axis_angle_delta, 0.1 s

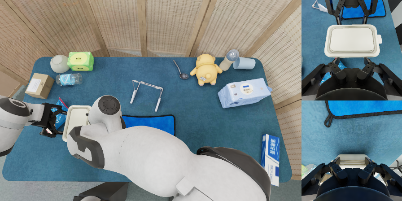R 384 304 70, -4 45 -89, -100 -9 0, 85. L 371 442 74, 5 -43 -90, -100 -10 -1, 85. Camera 246 8 849, 35 4 -94, 12 -99 0

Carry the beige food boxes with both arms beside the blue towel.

right position: -0.3 0.5 3.9; rotation: 0.93 0.36 0.07 0.4
left position: -0.2 -0.9 3.7; rotation: -0.93 0.35 -0.09 1.0
